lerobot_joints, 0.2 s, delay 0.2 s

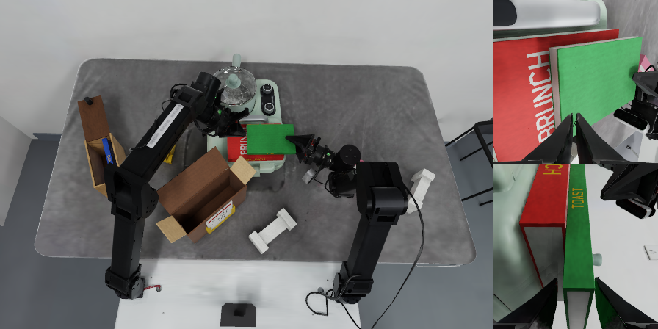R joints -1 124 48 82 -67 -86, 434 -145 125, 44 90 -1, 0 1 100, 29. L joints -24 128 123 -62 37 -33, 428 2 169, 3 -67 -74, 2 -74 67, 0. Camera 4 11 941, 39 -3 -92, 2 -100 4
{"right_j1.pos": -1.4, "right_j2.pos": 123.6, "right_j3.pos": 47.6, "right_j4.pos": 82.2, "right_j5.pos": -66.6, "right_j6.pos": -86.3, "right_grip.pos": 33, "left_j1.pos": -24.5, "left_j2.pos": 127.8, "left_j3.pos": 122.9, "left_j4.pos": -62.2, "left_j5.pos": 37.3, "left_j6.pos": -32.7, "left_grip.pos": 0}

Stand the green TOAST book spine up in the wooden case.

{"right_j1.pos": -1.4, "right_j2.pos": 123.8, "right_j3.pos": 47.6, "right_j4.pos": 82.6, "right_j5.pos": -66.6, "right_j6.pos": -86.2, "right_grip.pos": 0, "left_j1.pos": -24.4, "left_j2.pos": 127.8, "left_j3.pos": 122.9, "left_j4.pos": -62.2, "left_j5.pos": 37.2, "left_j6.pos": -32.5, "left_grip.pos": 0}
